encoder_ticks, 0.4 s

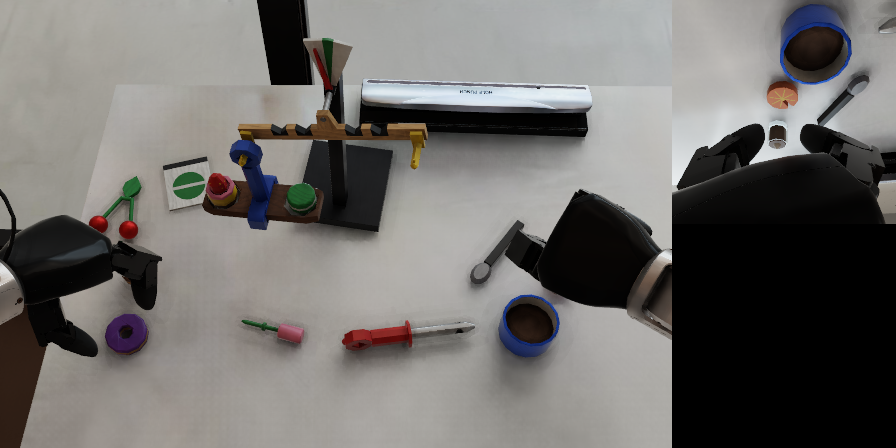R joints -38 -73 62 12 -61 -9 -36, 324 -226 65, 47 -15 -87, 29 96 0, 31, tips -14 58 126, -14 97 123, -48 37 56. L joints -42 64 -57 37 12 -43 1, 282 199 43, -38 -33 -86, 69 -73 -2, 50, tips 26 55 123, 29 115 129, 51 42 48. Camera -3 -26 708, 50 2 -87, -2 -100 -4
1613,1223,2753,2184,1352,1947,1634,31,-14,58,126,-14,97,123,-48,37,56,1575,2779,1395,2464,2181,1559,2057,50,26,55,123,29,115,129,51,42,48

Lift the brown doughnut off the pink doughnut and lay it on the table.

1613,1223,2753,2184,1352,1947,1634,36,-13,58,126,-14,97,123,-48,37,56,1578,2788,1426,2351,2087,1819,2014,57,26,56,123,28,114,129,51,43,48
